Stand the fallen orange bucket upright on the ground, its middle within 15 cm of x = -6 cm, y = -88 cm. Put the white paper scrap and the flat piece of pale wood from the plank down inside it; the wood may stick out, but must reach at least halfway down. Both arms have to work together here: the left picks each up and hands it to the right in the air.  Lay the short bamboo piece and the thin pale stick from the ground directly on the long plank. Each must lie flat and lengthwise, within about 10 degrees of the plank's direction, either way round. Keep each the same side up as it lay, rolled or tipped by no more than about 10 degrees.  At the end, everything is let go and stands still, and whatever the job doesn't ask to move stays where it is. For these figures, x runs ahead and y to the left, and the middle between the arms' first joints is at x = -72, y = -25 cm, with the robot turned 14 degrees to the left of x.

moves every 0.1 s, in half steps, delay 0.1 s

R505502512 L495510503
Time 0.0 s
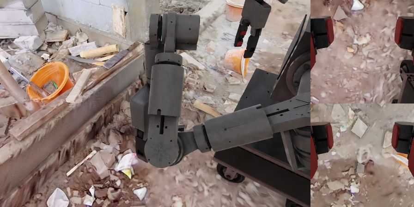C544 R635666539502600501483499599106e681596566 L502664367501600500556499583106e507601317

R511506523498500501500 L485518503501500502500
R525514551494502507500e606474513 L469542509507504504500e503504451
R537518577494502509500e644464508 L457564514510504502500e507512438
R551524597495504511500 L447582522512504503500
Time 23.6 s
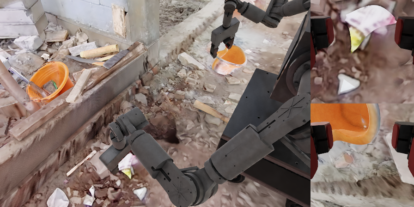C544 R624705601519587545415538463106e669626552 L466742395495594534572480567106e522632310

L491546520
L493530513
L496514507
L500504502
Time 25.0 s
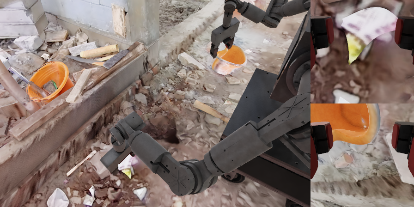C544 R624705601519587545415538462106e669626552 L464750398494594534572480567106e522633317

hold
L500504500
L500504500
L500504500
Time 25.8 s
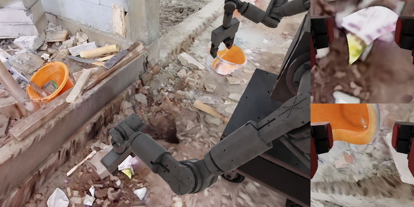C544 R624705601519587545415538462106e669626552 L464752398494594534572480567106e523634317

hold
L500504500
L500506500
L500504500
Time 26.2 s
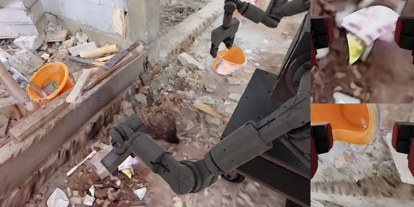C544 R624705601519587545415538462106e669626552 L464752398494594534572480567106e523634318

hold
L500500500
L500498498
L502496500
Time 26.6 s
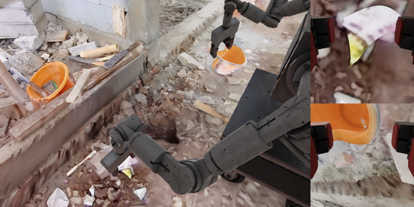C544 R624705601519587545415538462106e669626552 L464752397494594534572481567106e523634318

hold
hold
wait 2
L509500504
L522502510
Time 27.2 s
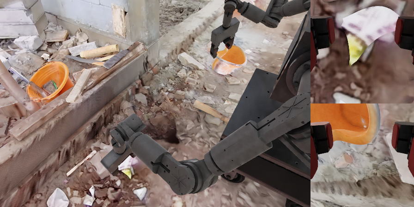C544 R624705601519587545415538462106e669626552 L465752398494594534572480567106e523634317

L519504507
L517504506
L520504511
L519504509
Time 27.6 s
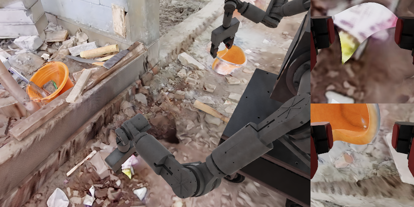C544 R624705601519587545415538462106e669626552 L468752400493594534572481567106e525636316

L519502509
L526502510
L521502507
L520502509
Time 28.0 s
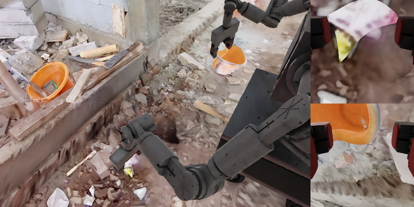C544 R624705601519587545415538462106e669626552 L472752402493594534573481566106e526638315

L526502510
L524500510
L525504508
L526504512
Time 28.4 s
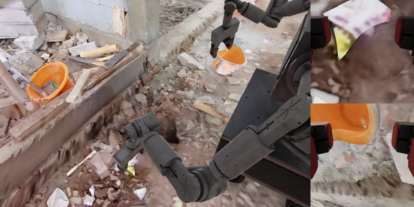C544 R624705601519587545415538462106e669626552 L476752404493594534572481566106e528640315

L521502507
L537508509e511512498
L528506511
L521506507
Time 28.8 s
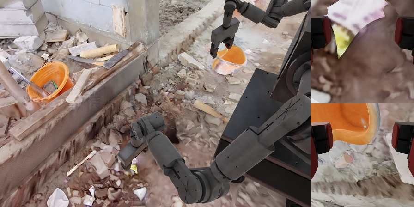C544 R624705601519587545415538462106e669626552 L480752406493594534572481566106e529641314

L519502507
L520502509
L521502507
L517500506
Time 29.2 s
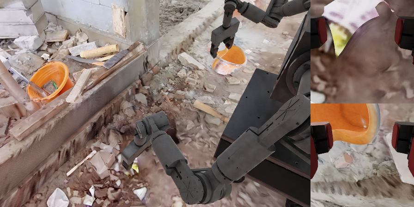C544 R624705601519587545415538462106e669626552 L483752408493594534573481565106e531642314

L533508502499496496500
L517506504
L527512498
L514504501
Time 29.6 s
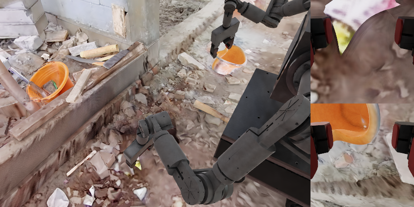C544 R624705601519587545415538462106e669626552 L486752410494593535573480565106e532643315

L528514496
L515504499
L510502500
L510502502
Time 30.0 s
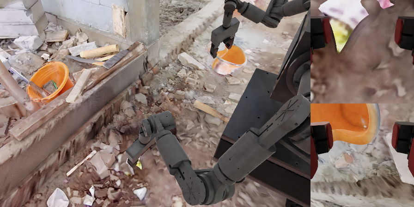C544 R624705601519587545415538462106e669626552 L487752410493594535573481566106e533644315

L510500502
L508502500
L508502502
L508500502
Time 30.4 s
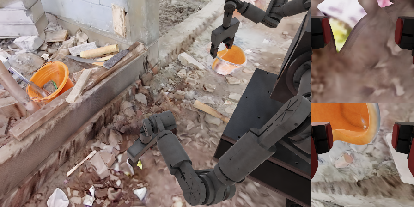C544 R624705601519587545415538462106e669626552 L488752411493594534573481566106e533644315

L508500502
L508502502
L508502502
L508500502
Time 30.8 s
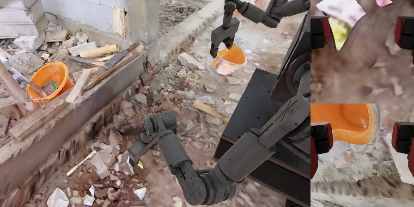C544 R624705601519587545415538462106e669626552 L489752411493594534573481566106e533645315

L508500502
L508502502
L508500502
L508500502
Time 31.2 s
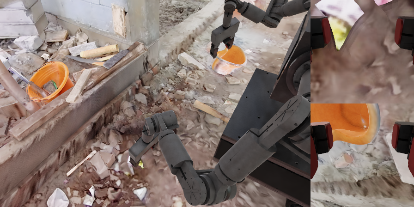C544 R624705601519587545415538462106e669626552 L491752412494594534572481566106e534645315

L506502501
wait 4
L500500500
hold
L502498500
L502496500
hold
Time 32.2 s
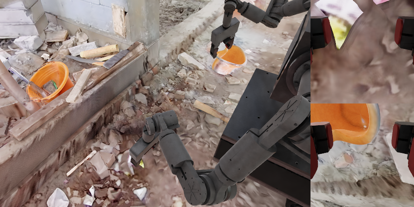C544 R624705601519587545415538462106e669626552 L492752412494594534572480567106e534645315

hold
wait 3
L499490498
L495478497
L483462496497514503500
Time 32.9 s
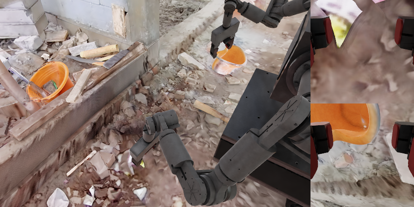C544 R624705601519587545415538462106e669626552 L492750411494594534572480567106e532643315

L470450497494528509500
L454458501490552516500
L448472504487570520500
L452478505488562518500
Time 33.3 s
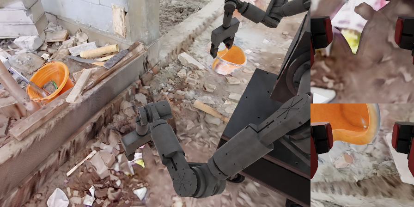C544 R624705601519587545415538462106e669626552 L483742410496596528593493537106e524636319

L457480506490552516500
L472486506493536511500
L483492502497522505500
L491496502500510502500
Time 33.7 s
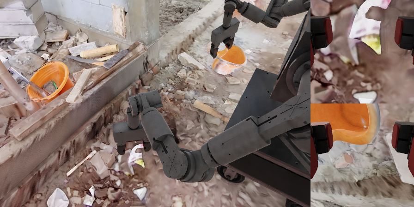C544 R624705601519587545415538462106e669626552 L477740411496597524600502509106e519629325

hold
hold
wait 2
L500512502
L499524506498502501500
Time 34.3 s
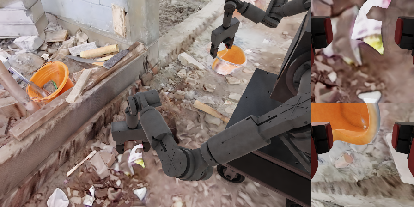C544 R624705601519587545415538462106e669626552 L477740411496597525600502508106e519628327

L496540509496504501500
L495554511496504499500
L495544511
L498530510500504500500
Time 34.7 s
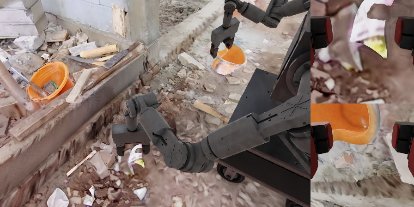C544 R624705601519587545415538462106e669626552 L476750413497597522600502506106e520629333

L499514506
hold
hold
hold
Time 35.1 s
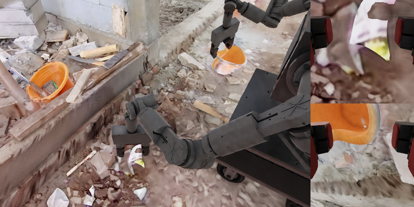C544 R624705601519587545415538462106e669626552 L476752413496597522600503504106e520629335

L500502502
L500504502
L500504502
hold
L500502502
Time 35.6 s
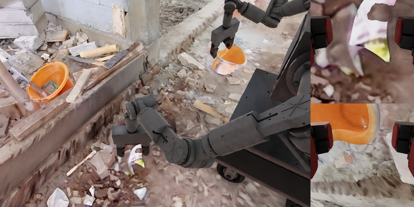C544 R624705601519587545415538462106e669626552 L476753414497597522600503504106e521629336

L500504500
L500506500
L498506500
L500504500
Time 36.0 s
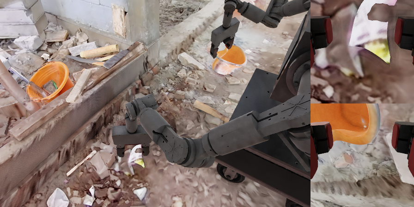C544 R624705601519587545415538462106e669626552 L476754414497597522600503504106e521629336

L500504500
hold
L500502500
L500504500
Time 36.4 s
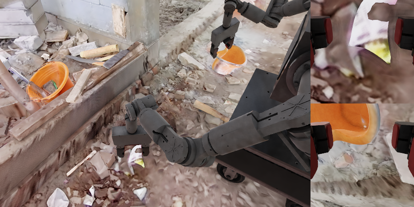C544 R624705601519587545415538462106e669626552 L476754414496597522600503504106e521629337

L500504500
L500504500
L500506500
L500506500
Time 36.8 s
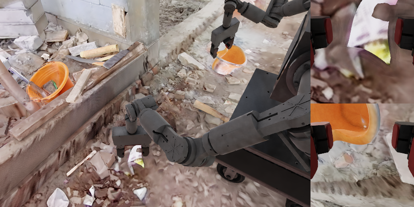C544 R624705601519587545415538462106e669626552 L476755414496597522600503504106e521629337

L500504500
L500500500
hold
hold
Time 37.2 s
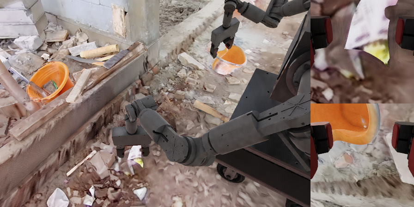C544 R624705601519587545415538462106e669626552 L475755414496597523600503504106e521630337

hold
L510502500500500500479
L520502501500500500479
L525504500500500500481
L525504500500500500480
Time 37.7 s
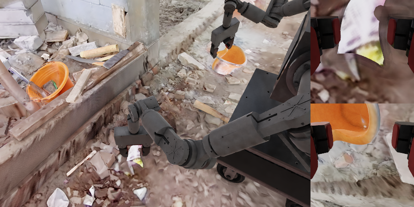C544 R624705601519587545415538462106e669626552 L478755415496597523600503504077e522631336

L527506498498500500478
L525504500498500500478
L527506498500500500494
L525506500500500500475
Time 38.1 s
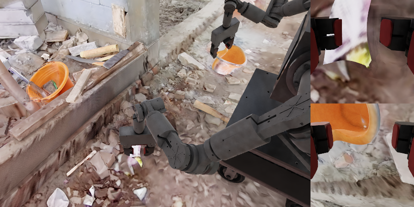C544 R624705601519587545415538462106e669626552 L484756416497597523600502504033e523633333

L511506497498500500479
L502502499500500500482
hold
hold
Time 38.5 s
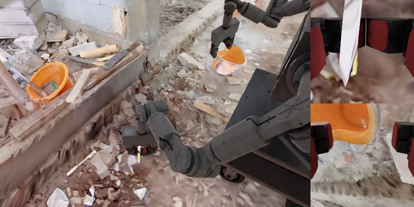C544 R624705601519587545415538462106e669626552 L486757415497597523600502504001e524635332

hold
hold
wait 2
R495498488495504503500 L500486500
R489496477493508504500 L500472500
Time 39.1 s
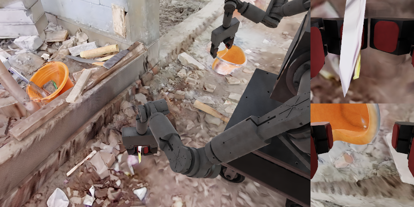C544 R624705600519588544415537462106e667625551 L486756416497597523600503504001e523634331

R479494450484516508500 L507444506
R468490427475524510500 L512420511502502499500
R457484405468530513500 L540424540509510498500
R448480391465534516500 L568434568513516499500
